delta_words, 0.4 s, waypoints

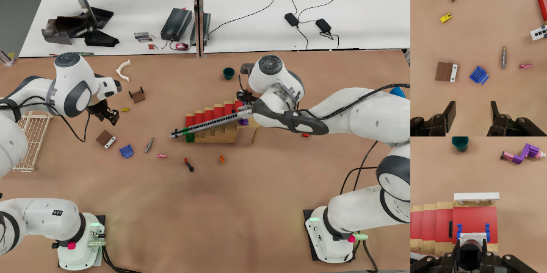R 183 941 631, 0 96 28, 100 -1 1, 29. L -396 918 527, 0 100 0, 94 0 -34, 51. Camera 1206, -1 90 44, 100 1 0

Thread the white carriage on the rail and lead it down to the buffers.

R left 16 down 10 near 1 tipnear 1 close 29 L right 0 tipaway 0 open 1
